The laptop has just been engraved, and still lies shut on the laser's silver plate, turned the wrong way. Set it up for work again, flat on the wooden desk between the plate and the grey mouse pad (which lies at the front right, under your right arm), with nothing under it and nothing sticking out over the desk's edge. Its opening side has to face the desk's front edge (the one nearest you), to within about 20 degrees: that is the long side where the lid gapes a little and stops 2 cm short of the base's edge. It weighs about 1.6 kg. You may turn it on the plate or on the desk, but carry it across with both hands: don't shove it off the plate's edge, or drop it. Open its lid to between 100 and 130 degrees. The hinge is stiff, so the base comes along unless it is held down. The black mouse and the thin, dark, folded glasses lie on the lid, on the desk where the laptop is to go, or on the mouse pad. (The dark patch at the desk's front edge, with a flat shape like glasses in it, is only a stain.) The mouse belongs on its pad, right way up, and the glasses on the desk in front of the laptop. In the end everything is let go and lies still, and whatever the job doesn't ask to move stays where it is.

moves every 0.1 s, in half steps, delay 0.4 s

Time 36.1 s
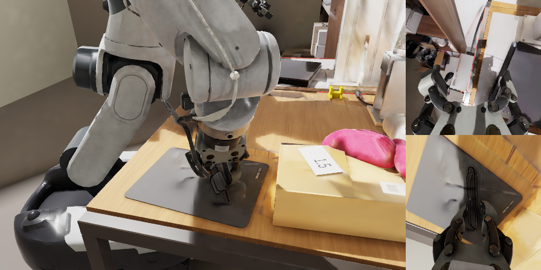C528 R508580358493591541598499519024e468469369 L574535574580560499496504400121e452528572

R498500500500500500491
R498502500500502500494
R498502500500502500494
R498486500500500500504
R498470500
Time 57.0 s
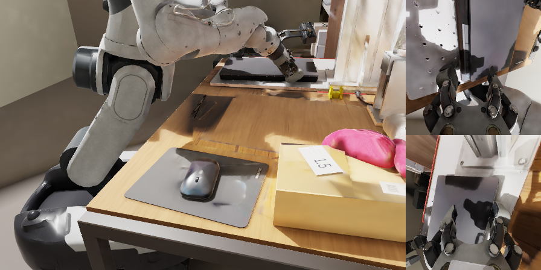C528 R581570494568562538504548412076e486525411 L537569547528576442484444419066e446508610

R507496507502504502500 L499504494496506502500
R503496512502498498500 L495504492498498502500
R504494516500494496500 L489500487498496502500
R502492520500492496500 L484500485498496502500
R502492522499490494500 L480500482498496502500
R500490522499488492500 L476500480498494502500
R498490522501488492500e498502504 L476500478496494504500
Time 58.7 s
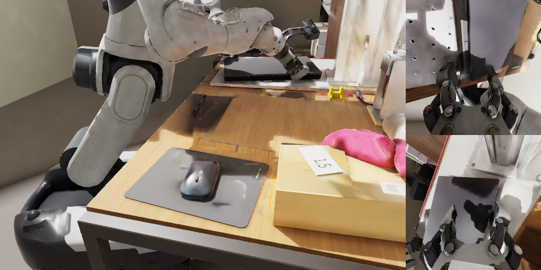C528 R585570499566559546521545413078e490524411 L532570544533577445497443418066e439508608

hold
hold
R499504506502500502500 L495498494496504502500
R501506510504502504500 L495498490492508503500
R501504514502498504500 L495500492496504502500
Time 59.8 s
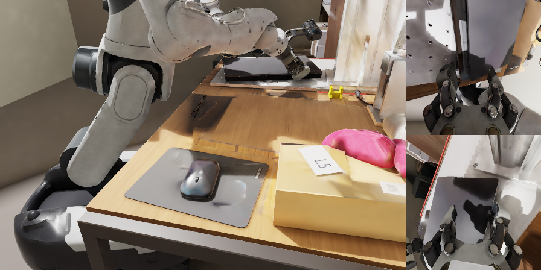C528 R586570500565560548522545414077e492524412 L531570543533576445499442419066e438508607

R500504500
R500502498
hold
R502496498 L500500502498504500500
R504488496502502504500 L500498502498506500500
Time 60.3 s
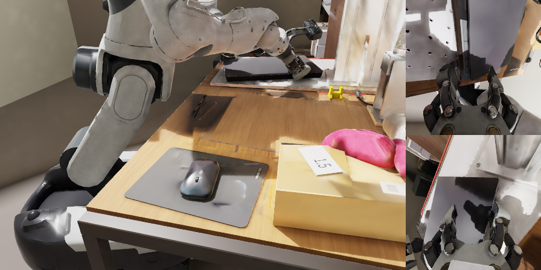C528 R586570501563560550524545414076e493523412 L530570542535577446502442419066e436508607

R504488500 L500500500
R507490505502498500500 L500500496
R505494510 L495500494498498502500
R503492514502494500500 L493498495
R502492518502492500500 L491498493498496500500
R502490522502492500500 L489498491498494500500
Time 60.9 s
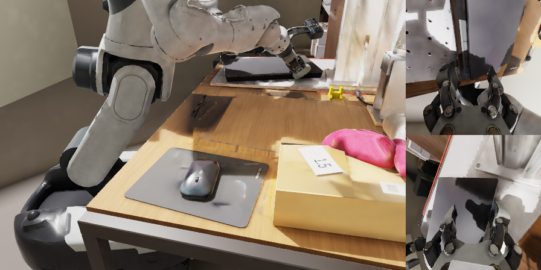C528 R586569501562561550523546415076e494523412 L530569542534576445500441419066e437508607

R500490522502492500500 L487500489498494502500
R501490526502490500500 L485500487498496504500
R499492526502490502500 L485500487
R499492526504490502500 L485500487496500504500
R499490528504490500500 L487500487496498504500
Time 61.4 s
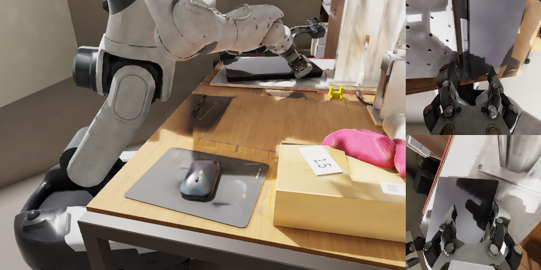C528 R587569502560561552527546415077e496522412 L529569542536576447504442419066e435507606

R499492528502490500500 L487500487496498504500
R497492528502490500500 L486500485496498504500
R497492528502490502500 L486498485496498504500
R495492529504490502500 L486498485496498504500
R495492531504490502500 L486498485496498504500
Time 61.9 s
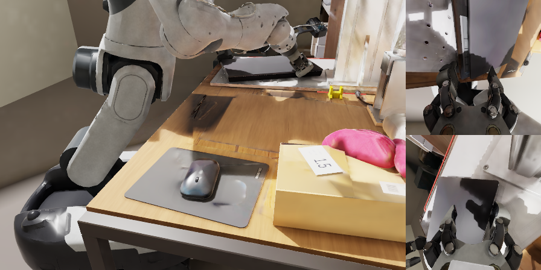C528 R588569505555562556532546417077e499521413 L527570541536577448509442419066e433507605

R495492529502490502500 L486500485496498504500
R495492531502488502500 L486500485496498502500
R493492531504488500500 L488498485496498502500
R493492531504490500500 L486498485496498504500
R493492531502490502500 L488498485496498504500
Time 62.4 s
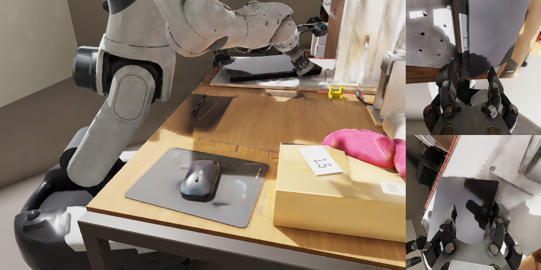C528 R589569508552562559536546419077e501521415 L525570540536578449513442420066e432507604

R493492531502490502500 L488498485496498504500
R493492531504490502500 L488498485496498504500
R491492531504490502500 L490498485
R491492533502488502500 L490498485496498502500
R491492533502488502500 L490498485496496502500
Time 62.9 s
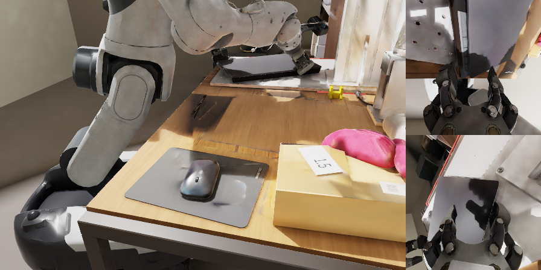C528 R589569511546563562542546422078e504520417 L523570539535579450518442421066e430507603

R491492533504488502500 L488498485496498504500
R491494531504490502500 L490498485496498504500
R489494531502490502500 L491498487
R489494533502490502500 L490500485496498502500
R487494533502488502500 L490500485496498502500
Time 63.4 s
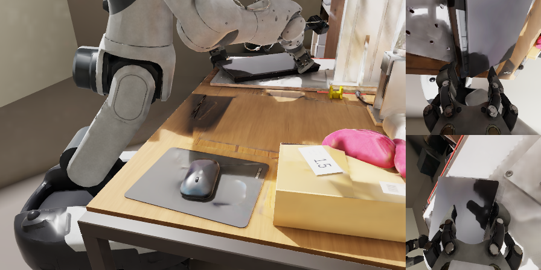C528 R589568515541564565547547425078e507519419 L521570538535580450523442422066e428508602

R487492533502488502500 L493498487496498502500
R487492533504488502500 L493498487496496504500
R487492535504488502500e504504524 L493498487
R489494533502490502500 L495496488496498502500
R489494533504490504500 L495496488
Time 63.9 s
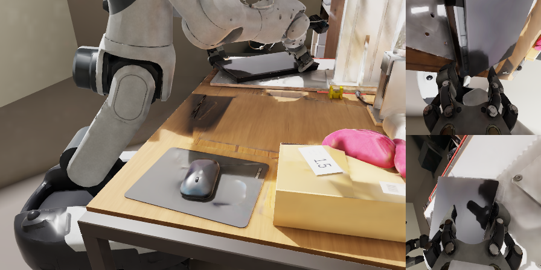C528 R589568518537564567551547428078e510518421 L520570536534580451527441423066e427508600

R487494531504490504500 L495496488496496502500
R487492531502490502500 L495498488
R487492533502490502500 L495498486496498502500
R487492533502488502500 L495498486496498502500
R487492533502488502500 L495496488496496502500
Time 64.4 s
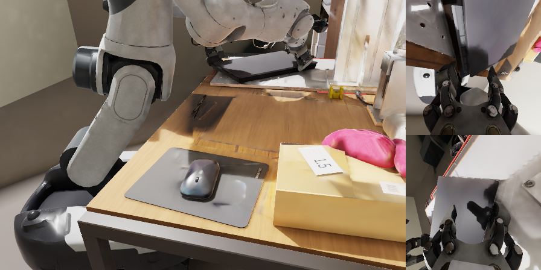C528 R589568521531565570555548432078e512517425 L518570535534581451531442425066e426508599

R487492531502490502500 L495496488
R487492533504490502500 L497496488498498502500
R487494533504490502500 L497498488498498502500
R487492533502490502500 L497498488496498502500
R487492533502488502500 L497496488496496502500
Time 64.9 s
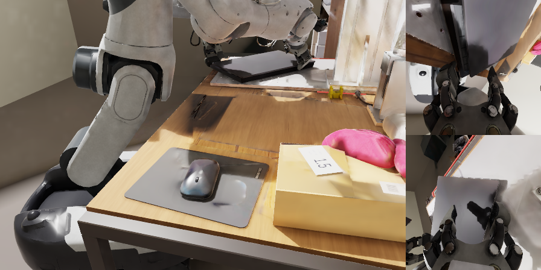C528 R589568525525566571559548435078e515516428 L517571533533581452535442427066e425509597

R485492534502488502500 L497496488
R487492531502490502500 L497496488496498502500
R485492534502488502500 L497498486496498502500e492506481
R485492534504488502500 L499498488496498502500e492506479
R485492534504490502500 L499496488496496502500
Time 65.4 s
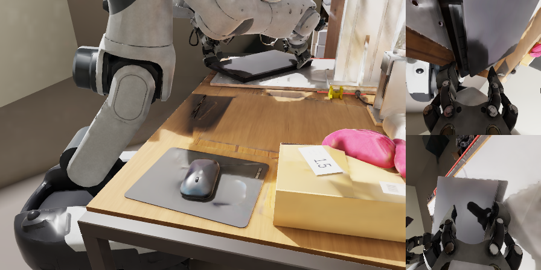C528 R588568528520566572563548439078e517514432 L516571532533582452540442429066e424509595

R485492532502490502500 L499496490
R485492532502490502500 L499496490496498500500
R485492532502490502500 L499498490
R486492525502494502500 L501498492
R486492521 L501498494
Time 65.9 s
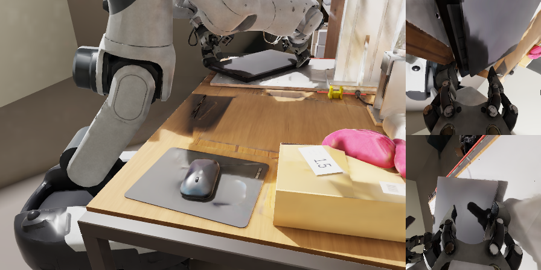C528 R588568532515566573566548443078e519513435 L515571531532582452544443431066e423511592

R488492517 L502496496
R488492517 L502496496
R488492517 L502496496
R488492517 L502498496
R488492517 L502498496
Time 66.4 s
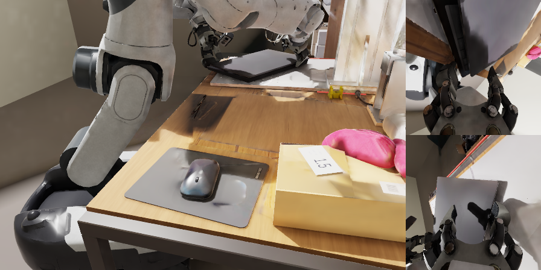C528 R587568534512567573568548445078e521511437 L515571530532582452545442432066e422510592

R488492517 L502498496
R488492517 L502498496
R488492517 L502498496
R488492517 L502498496
R488492517 L502498496
R488492517 L502498496
R496490504 L495488507
R507486491 L488480519
R494458484 L509454531
R482432482 L530436535
R463426472504500502500 L563436544503516494512
R451434457504502504500 L576454555503532490512e589518549
R448464423505506510500 L587478568507542485508e602510554
R446486399508508515500 L587492570504546483500
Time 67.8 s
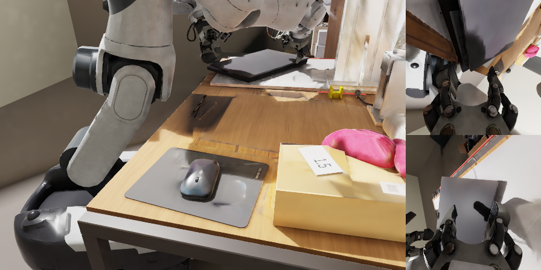C528 R587565533510567574568549446076e521511436 L514566532532581451545441433066e421508593

R450504380508510519500e423522409 L586500572507548485500
R450504380508510519500e417516416 L583500570507546487500
R454506382510512521494 L583498568505546485500e615468545
R462510377508512521494 L585498568505548485500e614462537
R475516372508514523488 L584500572507548487500
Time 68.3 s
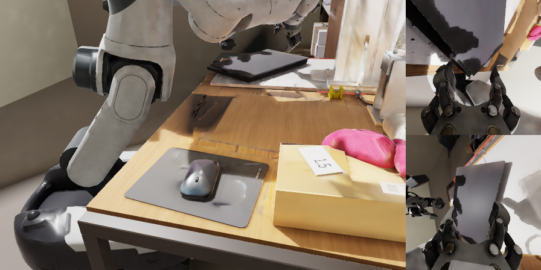C528 R575550520508563577564557448076e513513417 L531556544523579443517439423077e442511606

R483518373510514523488 L585496566505546487500
R493524370511514525488 L585494562503546486500
R499526369509516527490e463484468 L585494562503546486500e623426504
R501526371509516527493e471486475 L576510555505542489500e618422496
R500524375513516527500 L566526554509538491500
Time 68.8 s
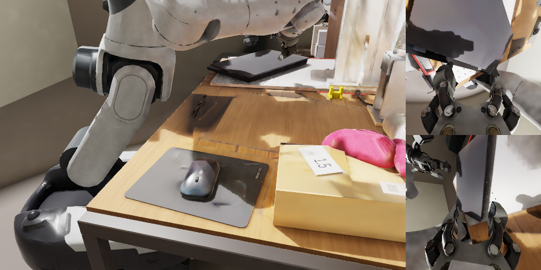C528 R564550488503555584545574450065e495512397 L552557561503579439468443425077e473504613

R502518419506510518500 L536544519506520495500
R503510470499506506500 L511554493
L495538492
Re503490494 L494514499e502492502
Re503492494 L499502506e503488508
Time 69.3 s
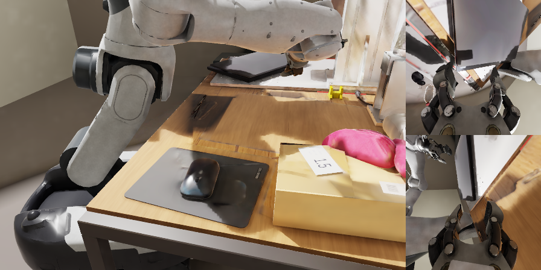C528 R563555459501546589522586455052e488508389 L569560573489580441435449443077e500493609

L499502510
L501500506
L501500506
L498500504
L498500504
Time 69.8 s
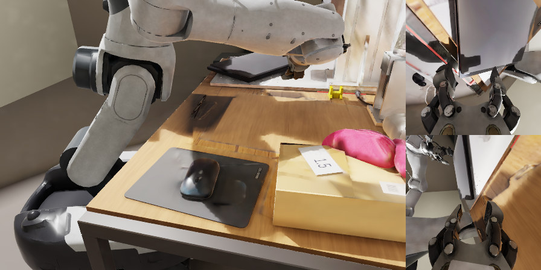C528 R563556457502546589520587454052e488507387 L570566571488581442435450443077e503493607

hold
hold
hold
hold
L496508496
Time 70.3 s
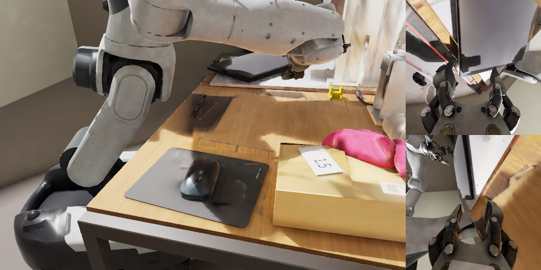C528 R563556457502546589520587454052e488507387 L570566572489581442435450443077e502492607

L489516491
L483518492
L483514494e495488515
L487508495e498482516
L483506494
L481504494
L483502494
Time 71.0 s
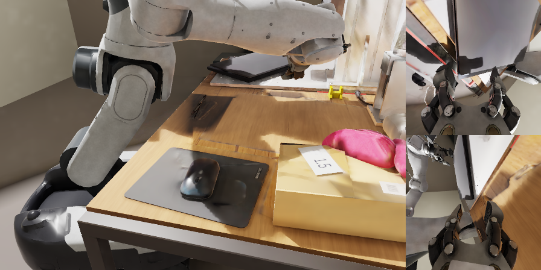C528 R563555457502546589520587454052e488507387 L568567570489581442435450443078e501493608

L481500492
L479498492e490484517
L477502492498498502500e486482521
L473504495500496502500
L465506495500494502500
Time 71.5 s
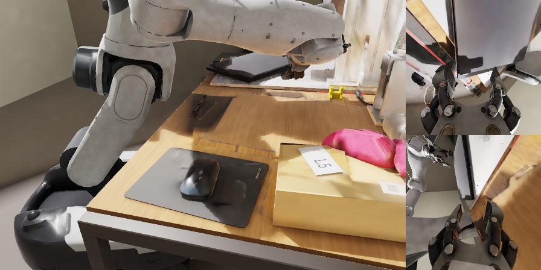C528 R563555457502546589520587454052e488507387 L566567570490581443435451442079e499490611

L460508498500492502500
L455508496500492504500
L453508495500492504500
L453508493500490504500
L453508491498490504500
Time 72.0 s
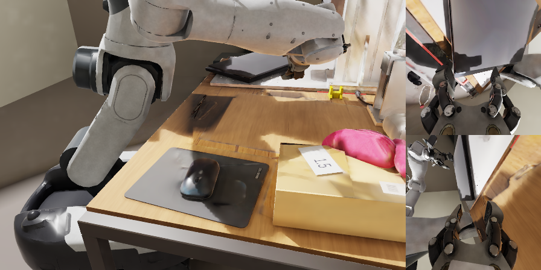C528 R563555457502546589520587454052e488507387 L562566570493581442439451438079e494487617

L453508489498492504500
L452508487498492504500
L450508487498492504500
L450508485498492504500
L448508483499492506500
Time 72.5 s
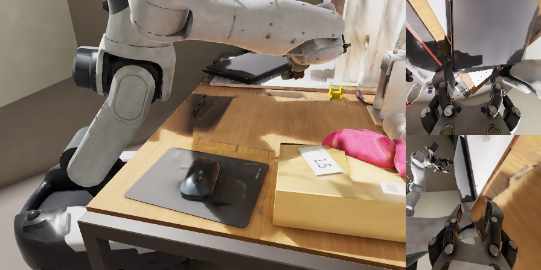C528 R563555457502546589520587454052e488507387 L555566570500581442447450431080e485484623

L448508481499494506500
L448508479498494504500
L449508477498492504500
L500500500500500500500
L500500500500500500500
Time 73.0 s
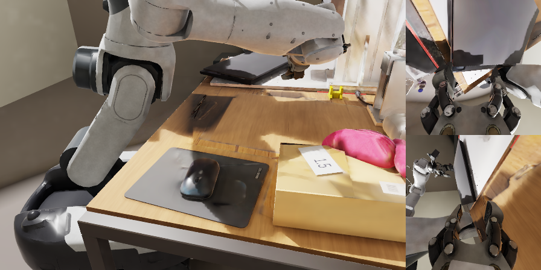C528 R563555457502546589520587454052e488507387 L547566569506581442455450426080e477480627

L520492498499494494500
L500498496
hold
hold
hold
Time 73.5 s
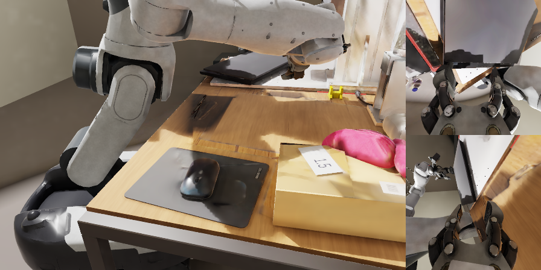C528 R563555457502546589520587454052e488507387 L544566567508581442458450425078e474479628

L503496508
L506492516
L521492528
L536494535
L544500522498508502489
L543504510497516506489
L543508492495524507493
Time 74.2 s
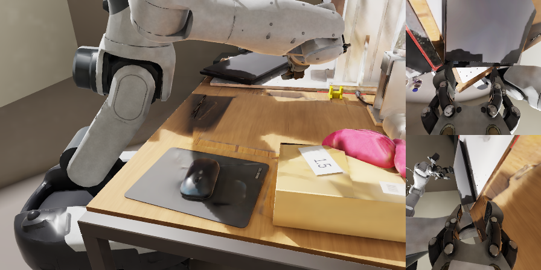C528 R563555457502546589520587454052e488507387 L544565568508581441457450425078e474478629

L540512482493530509500
L527514473493526509500
L518514474496518504500
L507508485498508502500
L503502494
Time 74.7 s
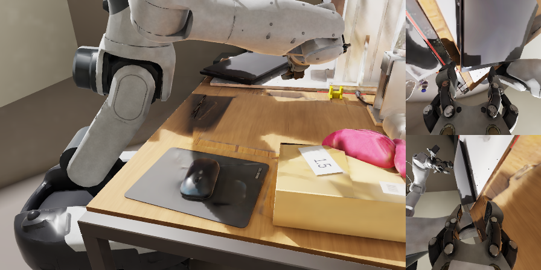C528 R563555457502546589520587454052e488507387 L553567572495579439450445433067e484484623

hold
hold
hold
hold
L497500494
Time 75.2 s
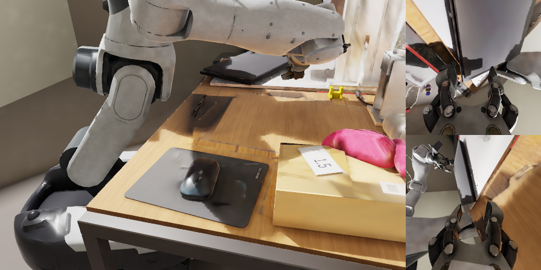C528 R563555457502546589520587454052e488507387 L555569568486577438445442440067e494489616

L495500490
L493500491
L489502495
Re507486491 L487500493
Re509484489 L485498491
R500502496 L485498489
L485498487
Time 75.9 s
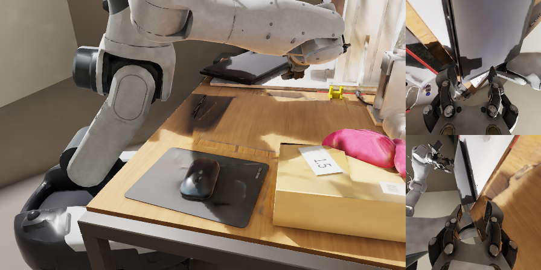C528 R563555457502546589520587454052e488507387 L555568567486577438444442440067e493489617

L483498488e491486511
L481500488498498500500e489486513
L479500488498496500500
L477502488498496502500
Re507486491 L477504486
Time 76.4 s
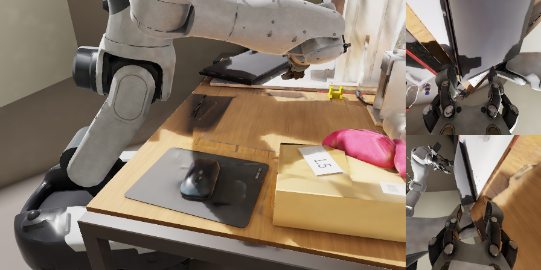C528 R563555457502547588520586454052e488505386 L553568567487578439445443439068e491488618

Re507486491 L477504486498498502500
L475504486498496502500
L473504487
L473506487500498502500
L475506486500496502500
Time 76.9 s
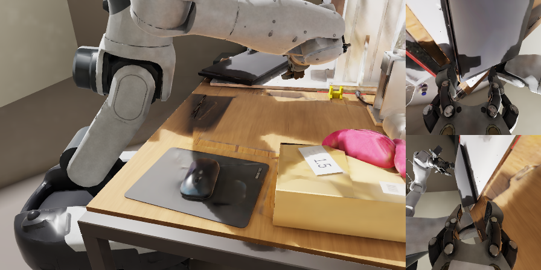C528 R563555458502546589520587455052e489504386 L551567566490578438447443437068e488485621

L472504485498498504500
L470504485498498504500
L472504485498496504500
L472504485
Re506490495 L474504484498498502500
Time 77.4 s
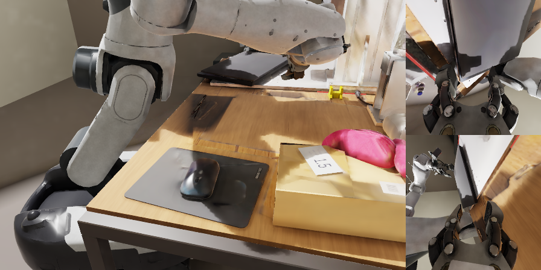C528 R563556457502546589520587454052e489503385 L548567565493578438450444434069e484484624

Re505488493 L474504484498496502500
L472504485
L472504485496498502500
L474504484496496502500
L472504483
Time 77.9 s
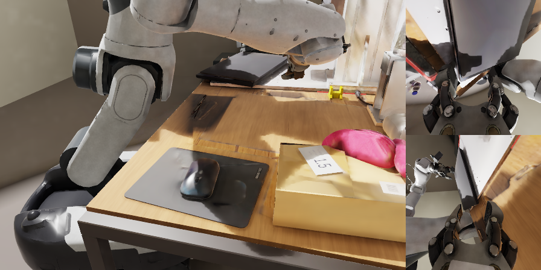C528 R563555457502546589520587454052e490502385 L544567564496579438454444431069e481482625

L470504481498498504500
L472504483
L472504483498498504500
L474504482498496504500
L472504481496496502500
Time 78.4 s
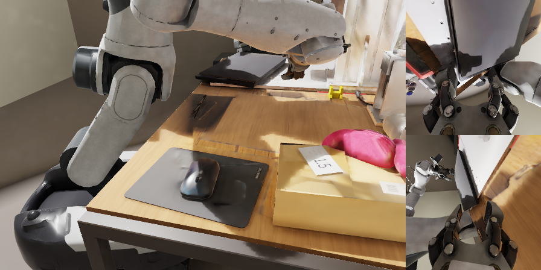C528 R563556457502546589520587454052e490502384 L541567563499578438456443430069e478481627

L472504481
L472504481498498504500
L472502481
L500500500500500500500
L500500500500500500500
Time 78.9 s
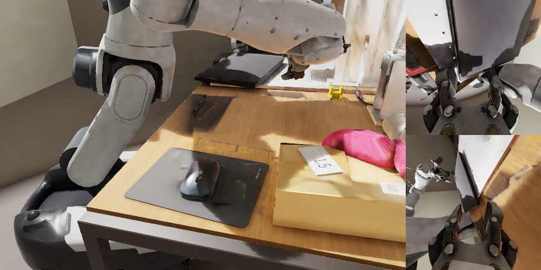C528 R563556457502546589520587454052e490501384 L538568561502578438460443428069e475479628

L504502500
hold
hold
hold
L498508502498504502500
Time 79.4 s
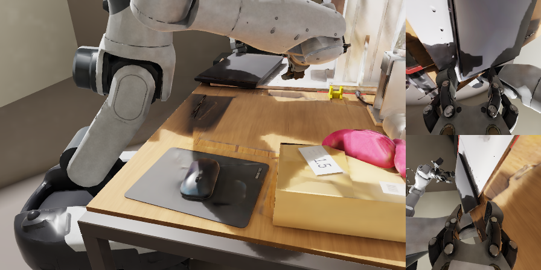C528 R563556457502546589520587454052e490501384 L537568561502578438461444427067e475479628

L496514504498508504500
L498510498
L499502492
L497500490
L495500488
L493500487
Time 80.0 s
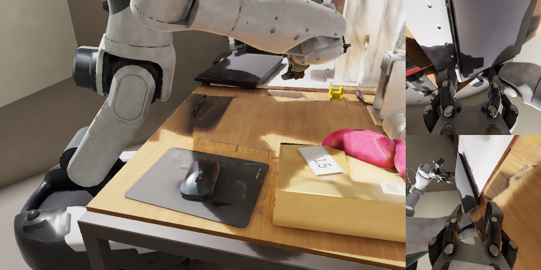C528 R563556457502546589520587454052e490501384 L537569561499578437460442429067e475480628

L488498485
L486498481
L484500479496500500500
L482500478496498500500
L478500476496498502500
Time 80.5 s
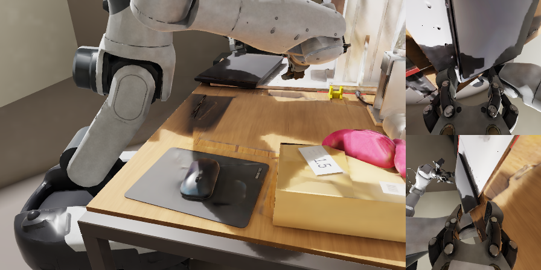C528 R563556457502546589520587454052e490501384 L537570560500579438460443428068e475480628

L473498475496498502500
L478498478496496502500
L478498478496496502500
L478498478
Re504490496 L478498476496498502500
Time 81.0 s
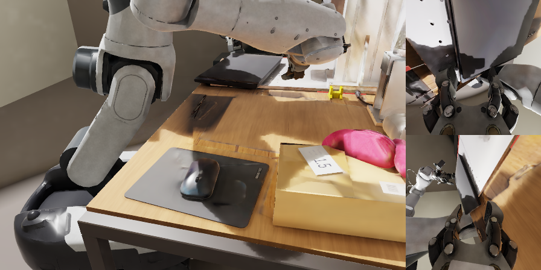C528 R563556457502546589520587454052e490501384 L534570558502579438462444426068e474479628

Re504490496 L480498478498496502500
L478498478496496502500
L478498476496496500500
L478498478496496500500
L476498476496498502500
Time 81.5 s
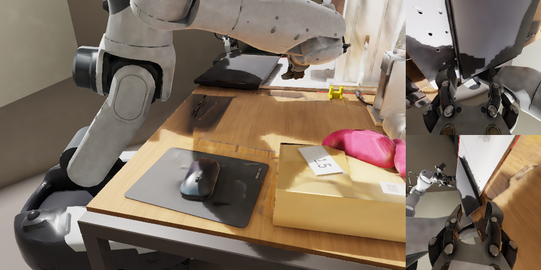C528 R563555457502546589520587454052e490501384 L531570556505579439466443425068e471478629

R488506505494506501513 L478498478498496502500
R481512510488512501513 L478498476498496502500
R467518511486512501508 L476498476496498502500
R465518510486512501500 L478496478496496502500
R465516510484512502500 L480498478496496502500
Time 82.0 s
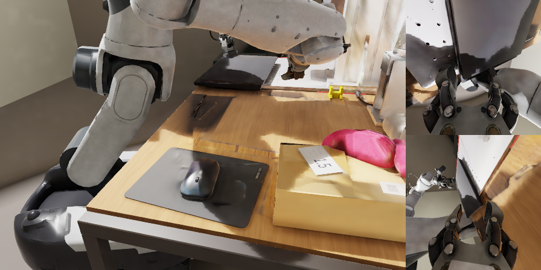C528 R563556457503547588520586453054e490500383 L528570554508579439470443423068e469476630

R467516509484512502500 L478498476496496502500
R467514511486512499500 L480498478
R467516511486512501500 L477498474496496502500
R465516512486512501500 L480498476496496502500
R465516512486512501500 L475498474496496502500
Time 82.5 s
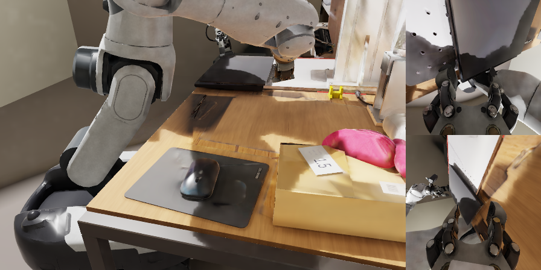C528 R558559460514558581513580441064e483494378 L525570551511579440475443421068e468475630

R463518512486512501500 L478496476496496502500
R465516514486512501500 L478496476496496502500
R463516514486512503500 L482496476496496502500
R465514515488512501500 L482496476496496500500
R465516515488512501500 L482494476496496500500
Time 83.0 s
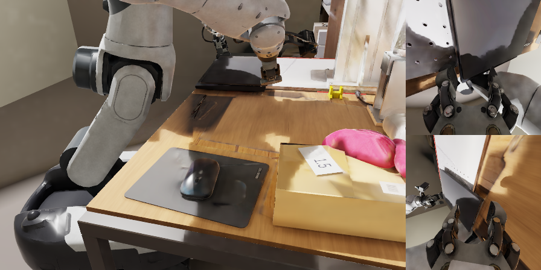C528 R552563463524567570505571430064e479489375 L522571548514579440479443420068e466475631

R465516515486514501500 L482494476496496502500
R475508513492508503500 L488494479
R485502512 L494494484
R496502502 L497494488
L497494488
